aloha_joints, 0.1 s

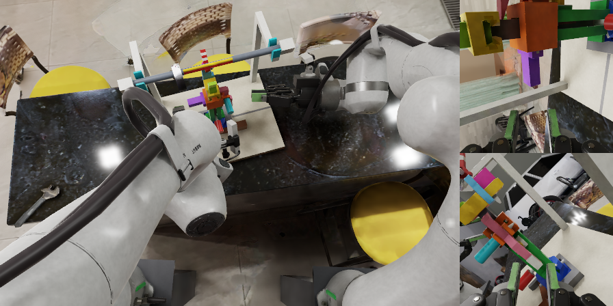R joints -5 40 5 -117 85 92 -110, 517 -42 121, -3 100 0, 71 3 -70, 26. L joints 8 -25 -46 -163 93 150 -49, 412 144 197, 82 27 -51, -48 -15 -86, 28. Camera 75 5 917, 32 2 -95, 4 -100 -1
[0.140, -0.435, -0.794, -2.843, 1.620, 2.612, -0.861, 0.33, -0.096, 0.698, 0.095, -2.044, 1.491, 1.600, -1.927, 0.31]

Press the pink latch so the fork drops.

[0.099, -0.504, -0.780, -2.879, 1.557, 2.634, -0.823, 0.70, -0.115, 0.682, 0.085, -2.051, 1.455, 1.576, -1.909, 0.70]
